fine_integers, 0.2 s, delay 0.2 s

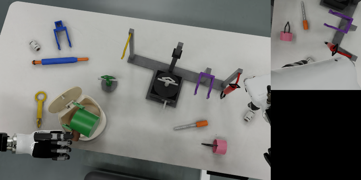R 410 -321 214, -2 13 -99, 98 21 0, 34, tips -42 127 185, -42 179 195, -48 131 147, -67 136 137, -87 143 130. L 217 153 221, 30 -85 42, 16 -39 -91, 24, tips 17 111 196, 17 171 199, 28 130 154, 49 134 149, 71 139 144. Camera 182 -23 967, 25 4 -97, 16 -99 0
40963,-32071,21387,-19125,-23635,-1278,3427,-4215,12698,18454,-4173,17909,19539,-4757,13121,14718,-6733,13555,13700,-8734,14309,12952,21700,15298,22070,-2477,15219,-23799,2424,1730,11134,19565,1653,17096,19928,2766,12973,15403,4910,13354,14852,7069,13875,14437

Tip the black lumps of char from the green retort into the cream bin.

40941,-32057,21373,-19137,-23639,-1286,4102,-4210,12773,18429,-4186,17829,19539,-4756,13121,14718,-6733,13555,13700,-8734,14309,12951,22680,15198,21222,-8080,13182,-24676,627,1728,11117,19566,1654,17056,19924,2766,12973,15403,4910,13354,14851,7069,13875,14437
